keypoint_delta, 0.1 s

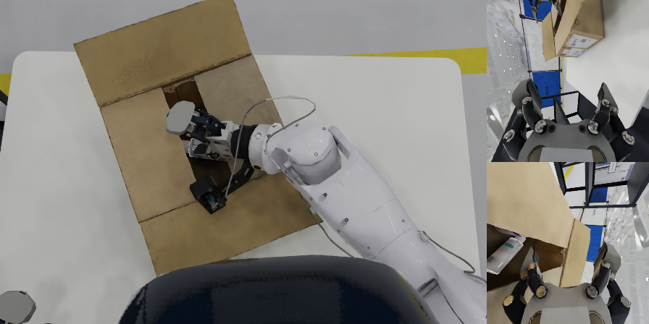R -110 888 299, -89 37 25, -32 -92 23, 107. L -317 860 3, 40 36 84, 6 91 -41, 107. Camera 1089, 0 96 27, 100 0 0

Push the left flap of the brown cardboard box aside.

R479511501500502498499502499 L500500500
